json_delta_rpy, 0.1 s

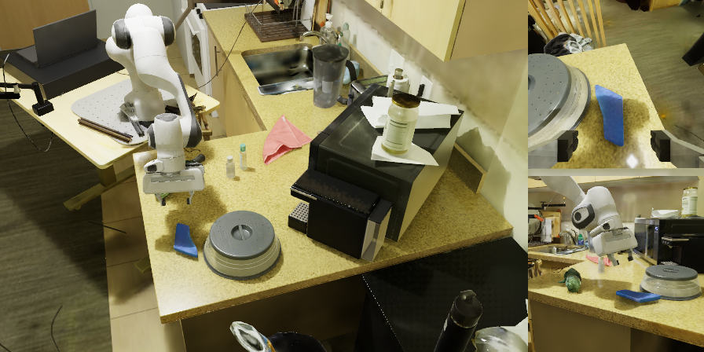R 662 -386 148, 33 -27 -90, -70 -71 -4, 72. Camera 1673 -1083 1240, -51 58 -64, 75 67 0

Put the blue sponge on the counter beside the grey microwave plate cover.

{"arm": {"grip": 0.94}}
